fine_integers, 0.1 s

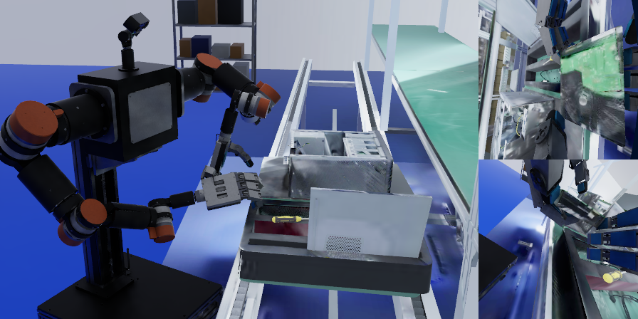R 443 85 181, -30 69 -66, -95 -23 20, 80, tips -100 -47 146, -135 -162 144, -92 -157 141, -64 -172 138. L 431 200 203, 86 36 -36, -4 -65 -76, 55, tips -102 60 138, -107 127 140, -80 144 139, -53 160 135. Base. Head 26 43. Camera 1353 -1411 935, -48 81 -34, 86 51 0
44335,8482,18128,-19476,16835,10568,8008,-9991,-4746,14562,-13459,-16164,14402,-9200,-15689,14135,-6385,-17181,13835,43140,20003,20321,-20510,5795,-11533,5544,-10158,6045,13836,-10657,12708,14008,-7992,14361,13861,-5321,15973,13518,0,0,0,4491,7482

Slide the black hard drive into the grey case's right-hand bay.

44240,8651,17978,-19392,16778,10719,7807,-9971,-4769,14553,-13424,-16116,14418,-9186,-15667,14131,-6375,-17165,13832,43027,20117,20291,-20492,5852,-11349,5359,-10110,6090,13811,-10638,12678,13998,-7986,14350,13855,-5275,15886,13488,-3,-1,-3,4477,7473
